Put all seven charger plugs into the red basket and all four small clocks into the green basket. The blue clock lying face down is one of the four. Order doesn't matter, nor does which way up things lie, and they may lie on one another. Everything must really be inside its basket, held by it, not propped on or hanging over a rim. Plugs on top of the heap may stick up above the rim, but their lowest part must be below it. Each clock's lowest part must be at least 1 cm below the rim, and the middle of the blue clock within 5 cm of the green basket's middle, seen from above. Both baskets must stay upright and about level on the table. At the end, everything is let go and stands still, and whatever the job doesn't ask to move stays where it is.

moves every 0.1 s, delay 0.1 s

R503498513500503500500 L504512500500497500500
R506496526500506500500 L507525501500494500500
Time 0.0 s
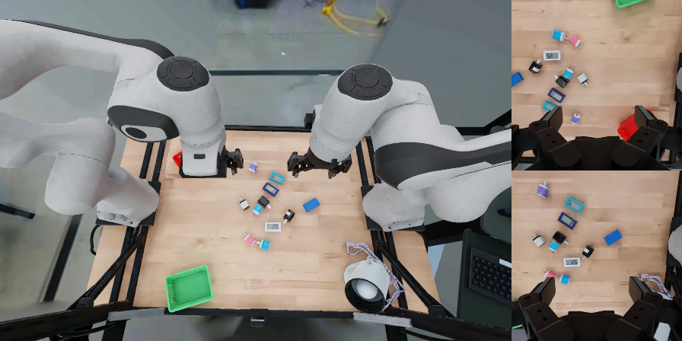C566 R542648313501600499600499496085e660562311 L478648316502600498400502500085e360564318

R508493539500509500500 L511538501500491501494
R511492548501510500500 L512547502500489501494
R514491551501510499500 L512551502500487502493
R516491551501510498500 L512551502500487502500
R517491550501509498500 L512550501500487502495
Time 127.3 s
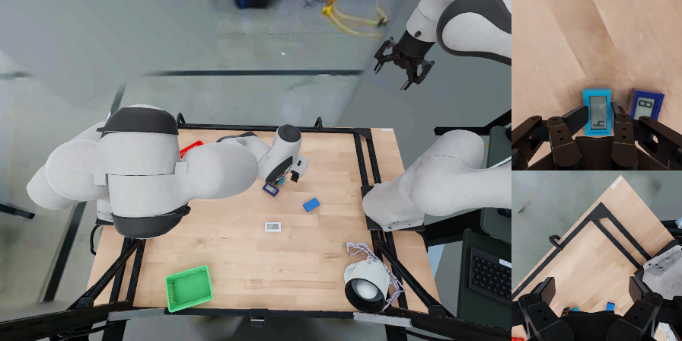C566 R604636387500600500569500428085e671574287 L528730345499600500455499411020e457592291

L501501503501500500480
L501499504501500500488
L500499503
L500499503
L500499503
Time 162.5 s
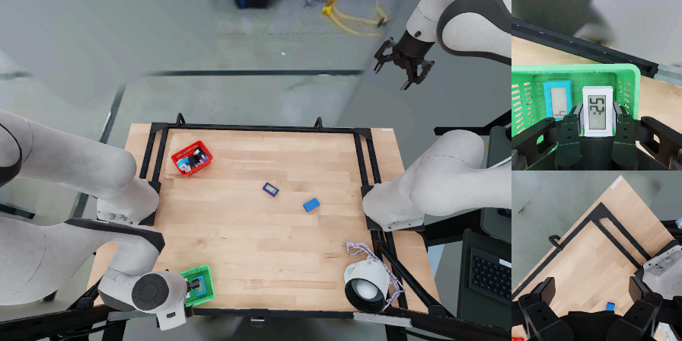C566 R604636387500600500569500428085e671574287 L444725243494600498404494471032e401567277

L502506496
L502504496
L502503496
L502501496
L502501496500500501514
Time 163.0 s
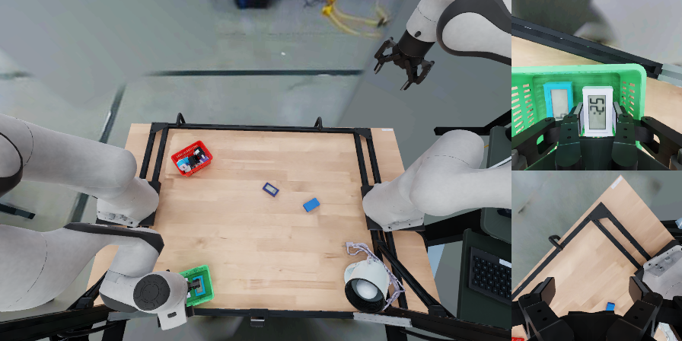C566 R604636387500600500569500428085e671574287 L444726243494600498404494471032e401568275

L502500496500500501507
L502500496500500501507
L502500496
L501500497
hold
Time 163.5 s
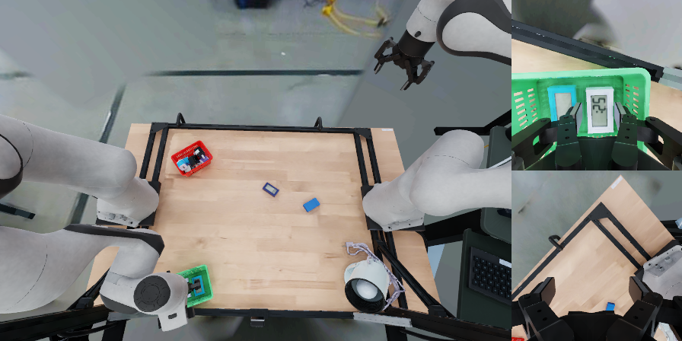C566 R604636387500600500569500428085e671574287 L445726242495600498404495471039e401568275

hold
hold
hold
hold
hold
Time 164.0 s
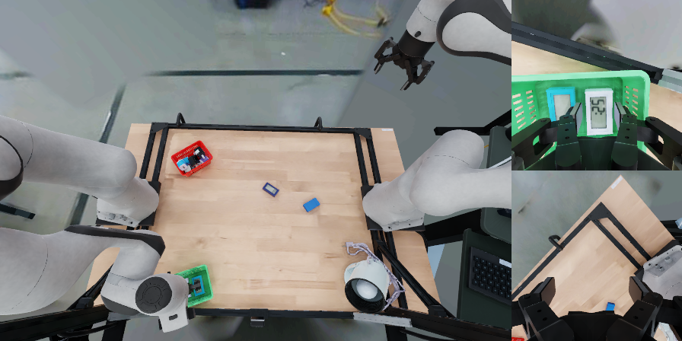C566 R604636387500600500569500428085e671574287 L444726241494600498405493471039e401568274

hold
hold
hold
hold
L500482500
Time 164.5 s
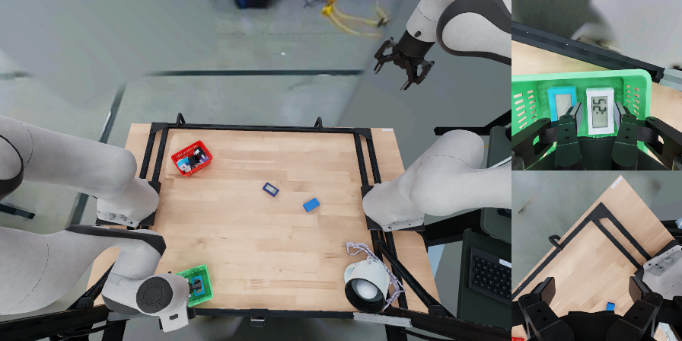C566 R604636387500600500569500428085e671574287 L445726242494600499404493472039e401567277

L501465501
L505451507499497500514
L504444514497494501514
L503456524496492503516
L503470531495490505508e534481591
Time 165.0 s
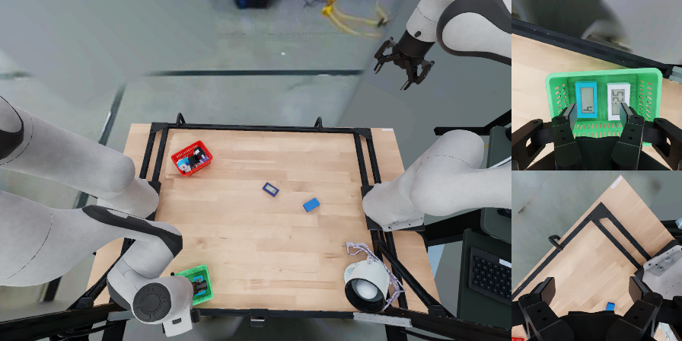C566 R604636387500600500569500428085e671574287 L454713245499600504404500471053e403562289

L505483534494490505505
L508491533494490504500
L511496532496491503500
L514498531497491502500
L517499530497491501500
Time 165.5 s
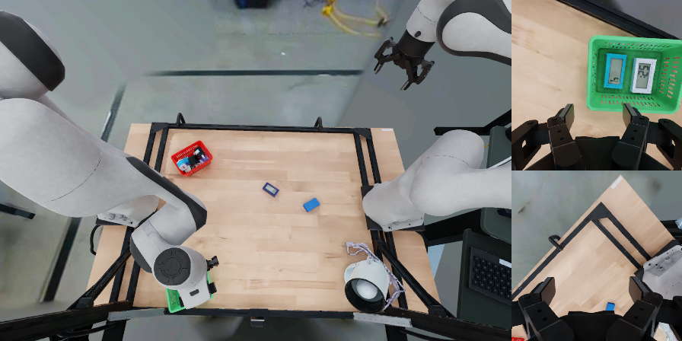C566 R604636387500600500569500428085e671574287 L462710260496600501408497460058e411558308

L519499530498492501500
L520499531498493500500
L521499531497494500500
L523499531497494500500
L525499531497494500500e502500500
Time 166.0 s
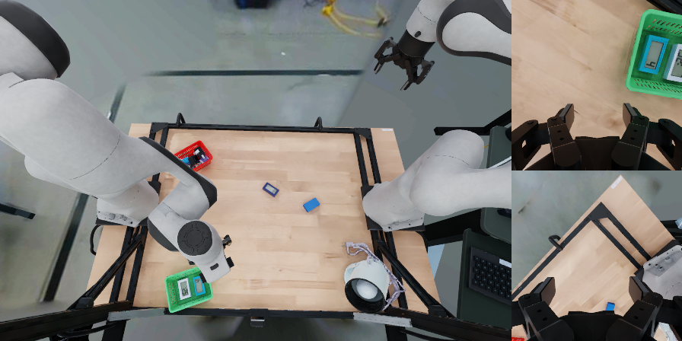C566 R604636387500600500569500428085e671574287 L471710274496600501414497450058e413558311

L527499530498494500500
L528500531498494499500
L529501531500494499500
L529502532500494499500
L530502533501494499500
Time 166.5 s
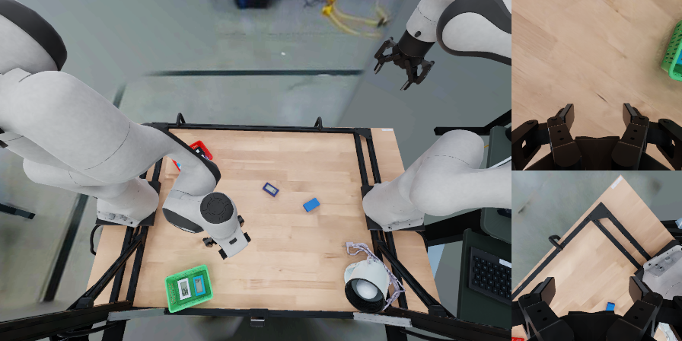C566 R604636387500600500569500428085e671574287 L481710286496600498419496442058e414559309

L531503535502495499500
L531503535502495499500
L531503534502494499500
L531504534501494499500
L531504533501494499500
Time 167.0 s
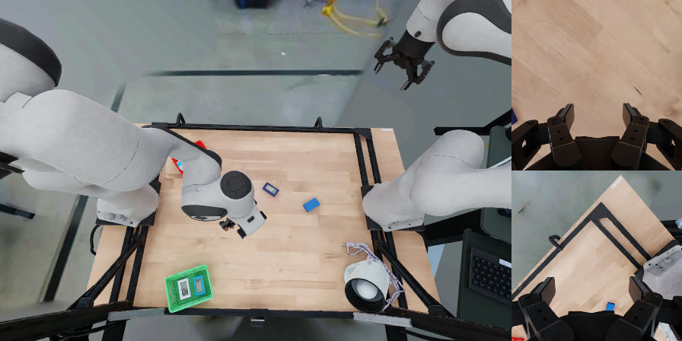C566 R604636387500600500569500428085e671574287 L493710302498600500425498434058e419562300

L531504533500494499500
L531504533500494500500
L531504532500494500500
L532505532500494500500
L532506531500494499500
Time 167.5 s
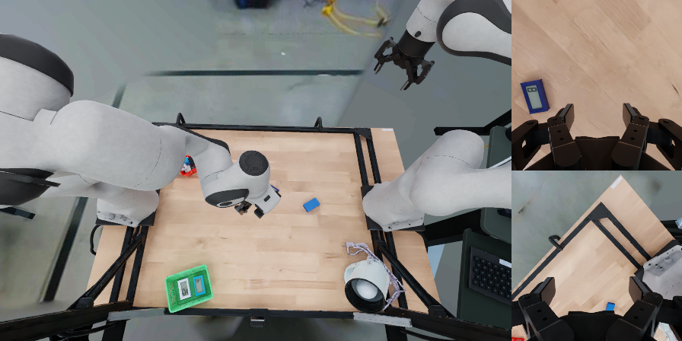C566 R604636387500600500569500428085e671574287 L504710316498600500432499427058e426566295

L533507531500494499500
L532508530500494499500
L530509527500494499500
L525509520500496499500
L521511515500497499500
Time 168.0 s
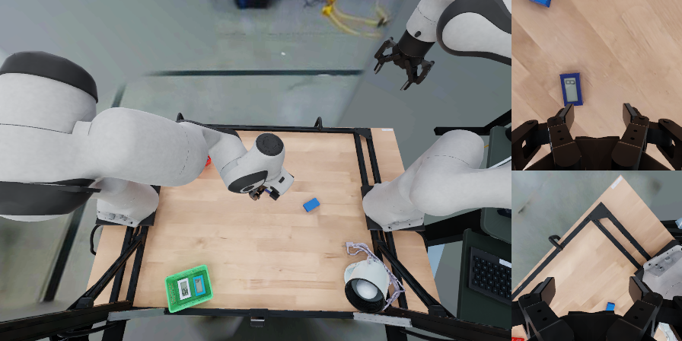C566 R604636387500600500569500428085e671574287 L513710328499600501438500422058e434570293

L518512510499497500500
L516512508
L515511506499498499500e517512500
L513509504
L511510502
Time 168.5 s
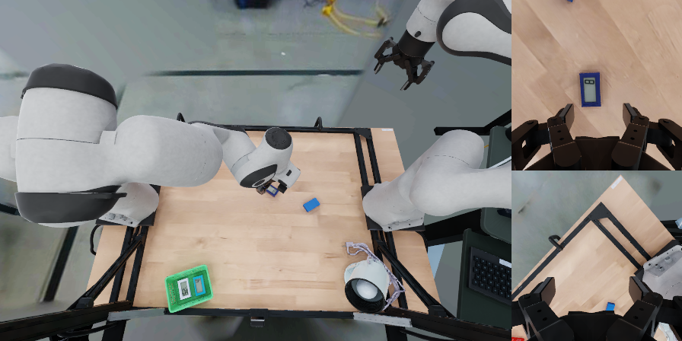C566 R604636387500600500569500428085e671574287 L517713333498600502440500420058e439574293

L510510501498499498500
L510511501
L510511501499499498500
L508509500
L507508498
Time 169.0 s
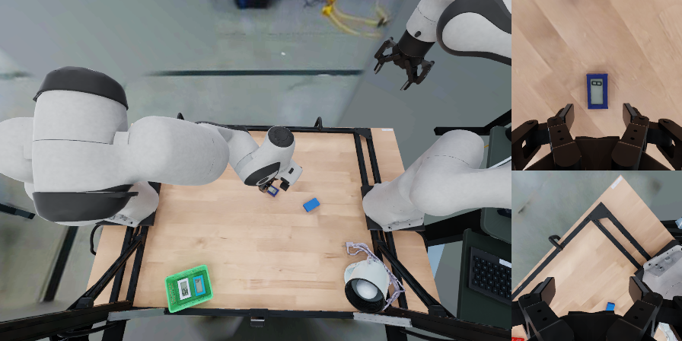C566 R604636387500600500569500428085e671574287 L519715335498600502442500419058e442575293

L506506496
L506505495
L506504495
L506504495
L504504497
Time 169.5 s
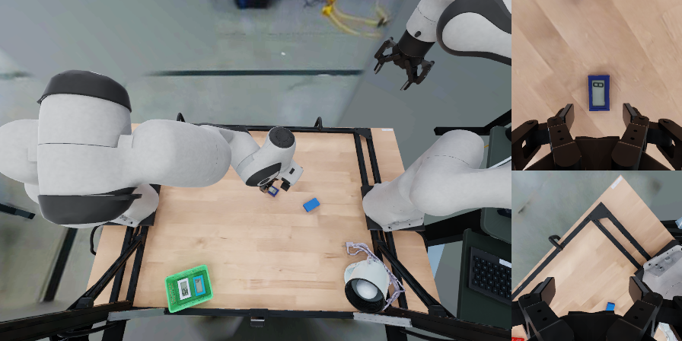C566 R604636387500600500569500428085e671574287 L520715334499600501442500419058e443576293

L503503499
L502502501
L502500501
hold
hold
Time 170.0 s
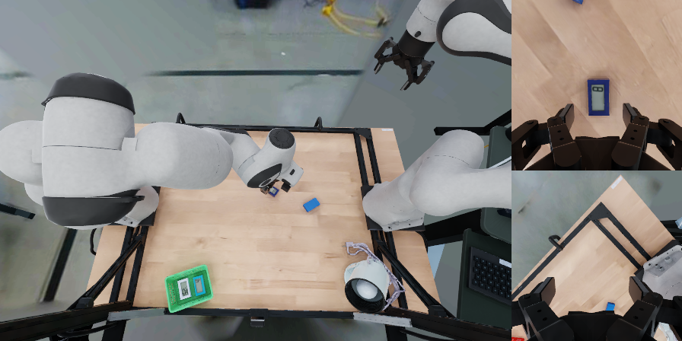C566 R604636387500600500569500428085e671574287 L520716334500600501442500419058e444577293

hold
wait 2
L499509499
L499519499
L499519500
L499522502
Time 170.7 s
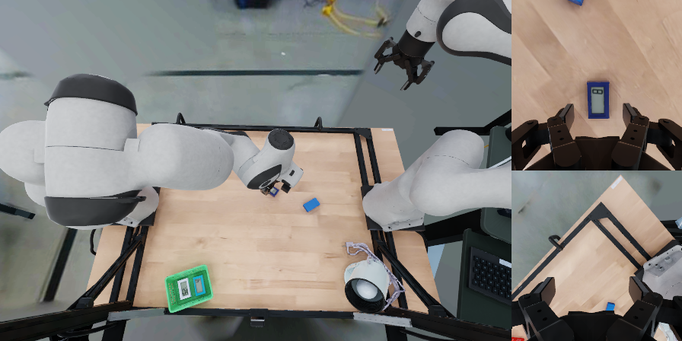C566 R604636387500600500569500428085e671574287 L520719333501600500442500419058e445578292

L500521503
L502517502
L502516502
L503513502
L503512502
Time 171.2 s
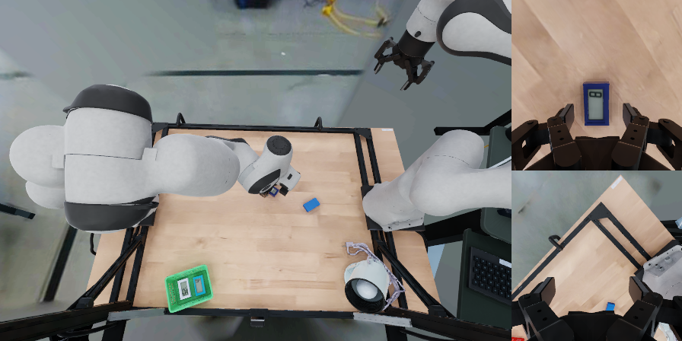C566 R604636387500600500569500428085e671574287 L520726333500600500442500419058e449582292

L502509502
L502509501
L502509501
L502508501
L502507501
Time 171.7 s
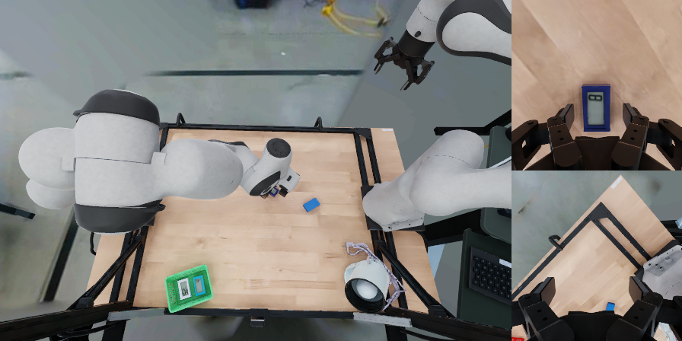C566 R604636387500600500569500428085e671574287 L520729333500600500442500419058e451584292

L502506502
L503504501
L503503501
L503501501
L502501501
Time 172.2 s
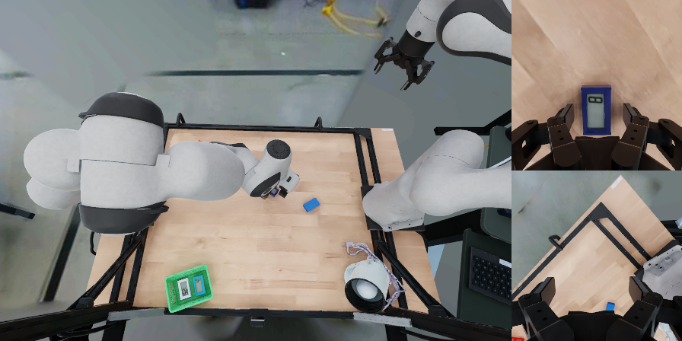C566 R604636387500600500569500428085e671574287 L520730333500600501442500419058e452585292

L502501501500500500460
L501501501500500500460
L501501501500500500460
L501500501499500500460
L501500500499500500463
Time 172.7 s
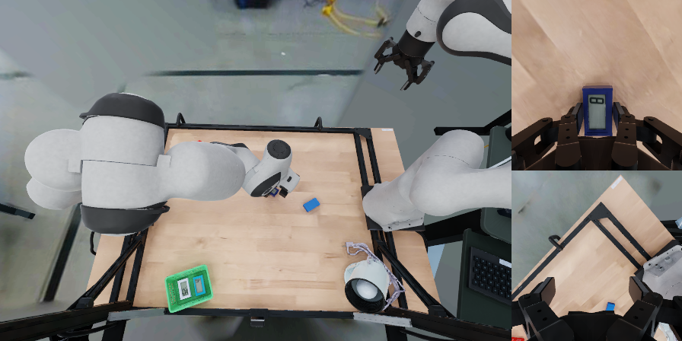C566 R604636387500600500569500428085e671574287 L520730334500600501442501419032e452585292

L500500500500500500468
L499500499500500501468
L499500499500500501468
hold
hold
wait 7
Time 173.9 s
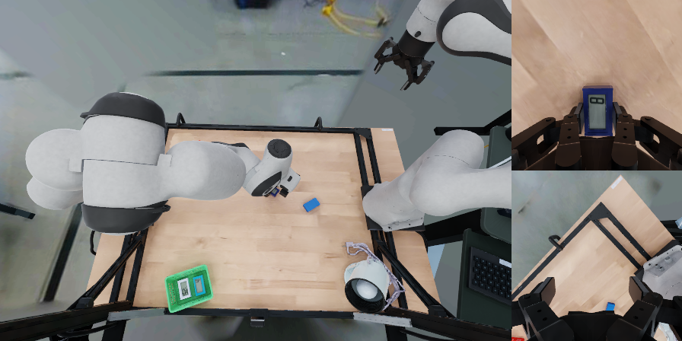C566 R604636387500600500569500428085e671574287 L521730334500600500442500419032e452585292

hold
hold
hold
L499497500
L499494501
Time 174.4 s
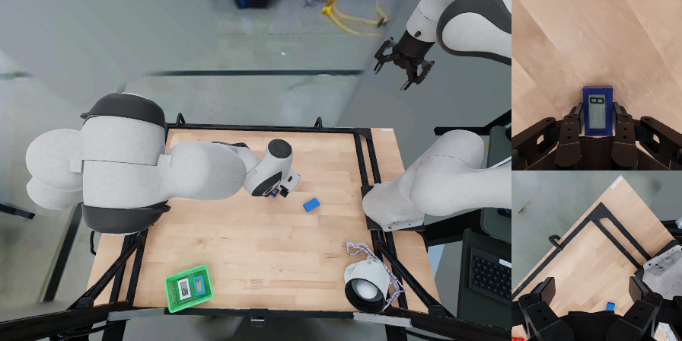C566 R604636387500600500569500428085e671574287 L520730333500600500441500419032e451585291

L499473500
L499453499
L491441487
L482437474497498498490
L469451461496498498490
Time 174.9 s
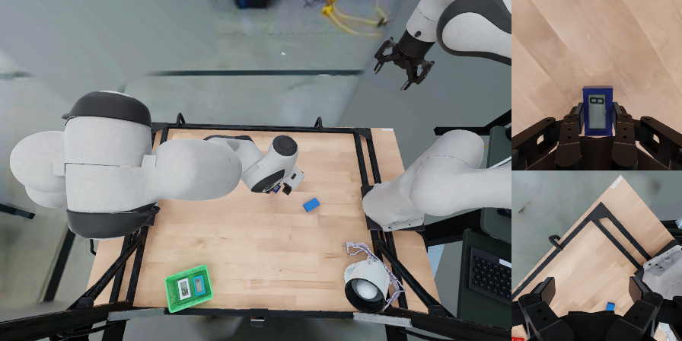C566 R604636387500600500569500428085e671574287 L521716333498600504441503419032e444579290

L461467454495499498490
L457481453495499498490
L458489454496499498490
L461493457497499497490
L463494458497499497490e465475525
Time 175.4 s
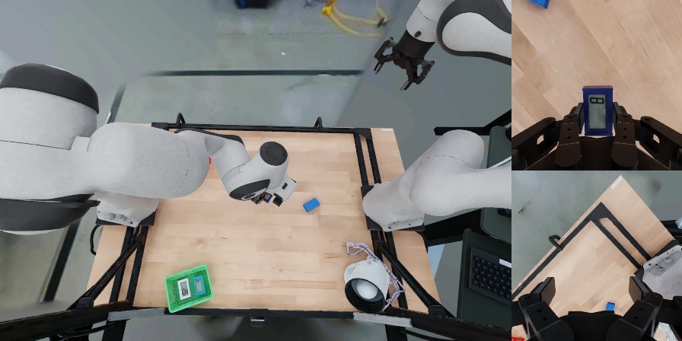C566 R604636387500600500569500428085e671574287 L509711319497600503442500419032e431570290

L464495458497499497490e467476528
L464495457496499496490
L465494457496499496490
L465494456495500496490
L465495455495500496490
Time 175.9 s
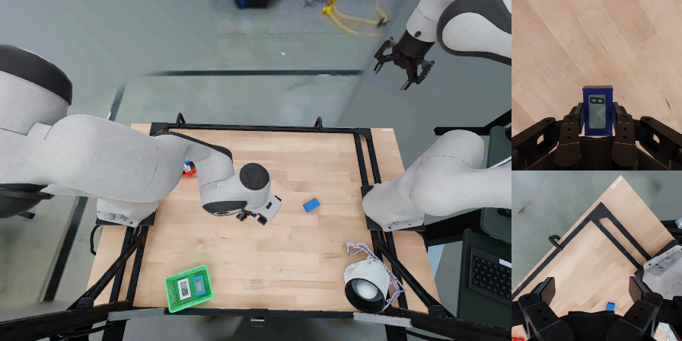C566 R604636387500600500569500428085e671574287 L498710305497600505442502419032e421564294

L465496454495500496490
L465497454495499497490
L464498453494499497490
L464498452493499498490
L464498452493499498490
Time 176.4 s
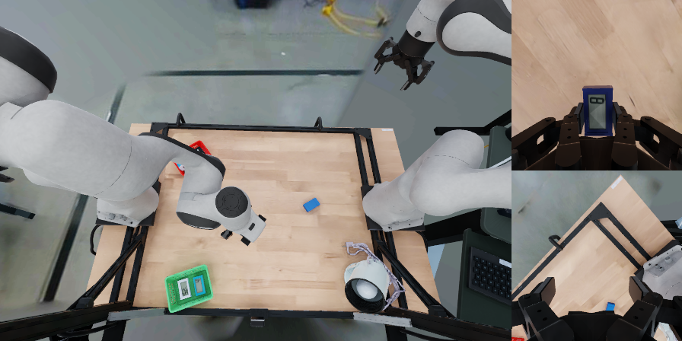C566 R604636387500600500569500428085e671574287 L485710290499600508441505419032e414560302

L463498450492499498490
L464498449491499498490
L464498448491499499490
L463498447491499499490
L464497448492499499490
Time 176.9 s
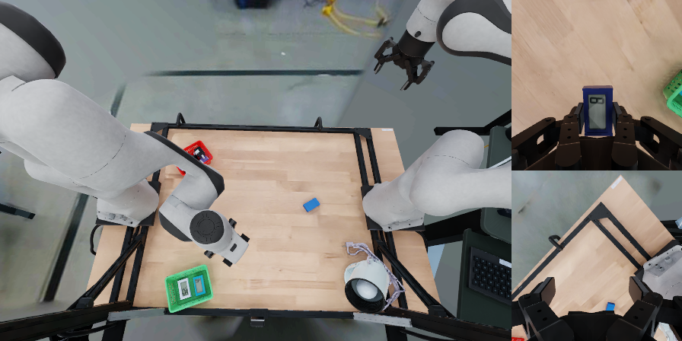C566 R604636387500600500569500428085e671574287 L475710277499600506442504419032e413559309

L464497449493500499490
L464497450494500499490
L465497450494500499490
L465497451494500499490
L465497451494500499490
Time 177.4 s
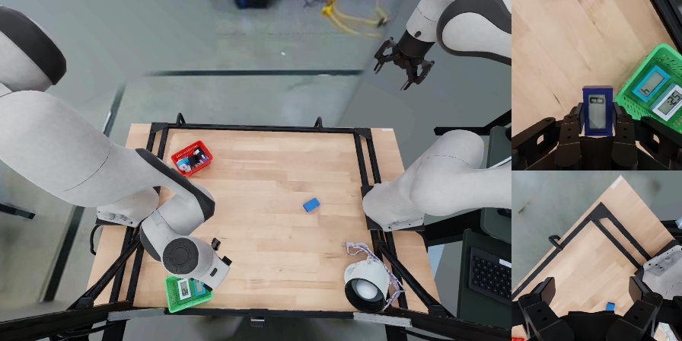C566 R604636387500600500569500428085e671574287 L463710262500600505441504419032e411558307

L465498452494499499490
L467501455494499500490
L470505458495499500490
L478513466496499499490
L486520473497500498490
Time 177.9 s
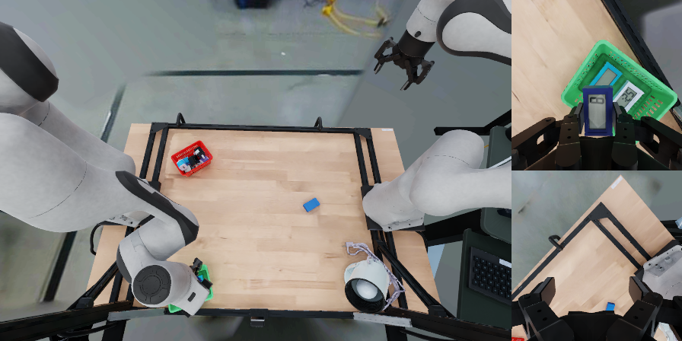C566 R604636387500600500569500428085e671574287 L450711248497600502443500418032e407559300

L495526483498501497490
L502527491499502496490
L508522496499503496490e497513462
L511517498499502497490e503512473
L511512497497502497490
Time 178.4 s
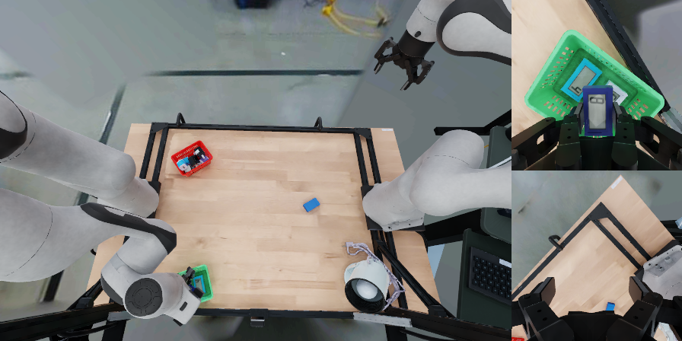C566 R604636387500600500569500428085e671574287 L447720245498600504443502418032e402563285

L510509496496501498490
L508506495496501498490
L507505495497501498490
L507505495497501497490
L507505495497501497490
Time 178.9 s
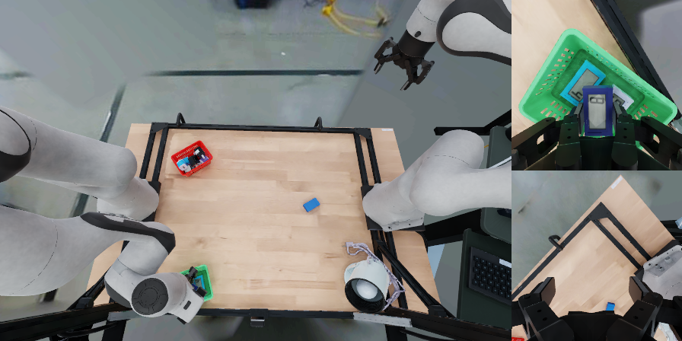C566 R604636387500600500569500428085e671574287 L447724245498600503443501418032e403566279

L507504496497502497490
L507504496497502498490
L508502496496501498490
L508500496496501498490
L508499496497501497490
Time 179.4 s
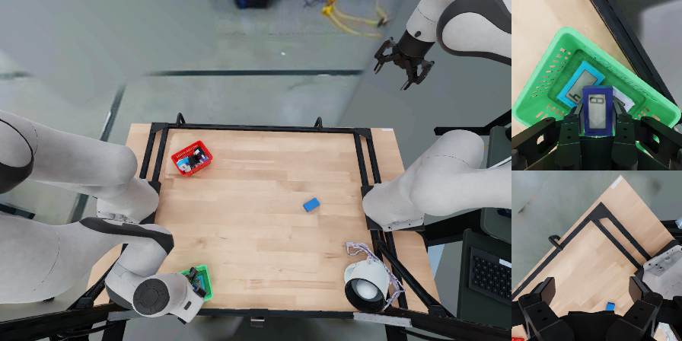C566 R604636387500600500569500428085e671574287 L447725244498600502443501418032e404567277

L507499497497501497490
L507499497497501497518
L507499497498501497518
L506499498498501498518
L504499499499501499512
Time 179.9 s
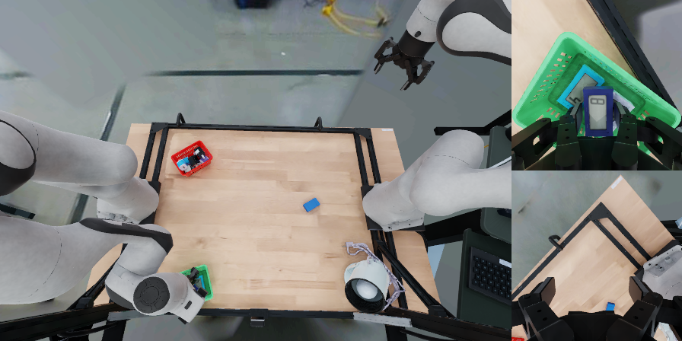C566 R604636387500600500569500428085e671574287 L449726244500600501442501418047e404567277

L502499499
hold
hold
hold
hold
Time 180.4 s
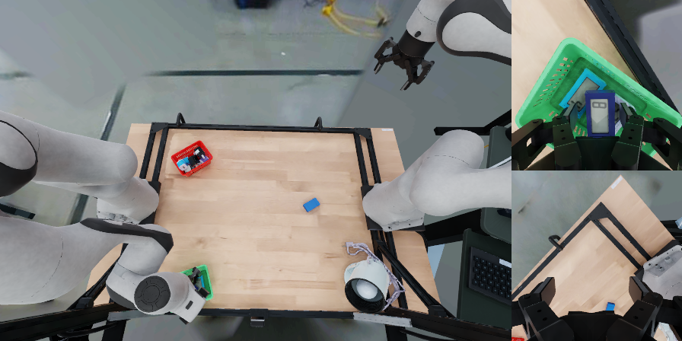C566 R604636387500600500569500428085e671574287 L449726244500600501442501419051e405566279

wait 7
L499482500
L499465500
L506452506499496501505
L507446512498491502505
L510459522498488504505
L514473528498486505500e522485566
